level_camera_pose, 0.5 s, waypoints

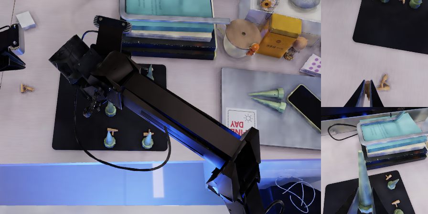R -30 650 399, 16 61 77, 98 -3 -18, 17. L -277 776 421, 61 79 8, 19 -4 -98, 7. Camera 849, 10 92 38, 99 -11 0
R493663350516561577598497482017 L431694355561579508519496402007

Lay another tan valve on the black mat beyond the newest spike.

R475668352520544587598497479002 L431694358568573506513496401000
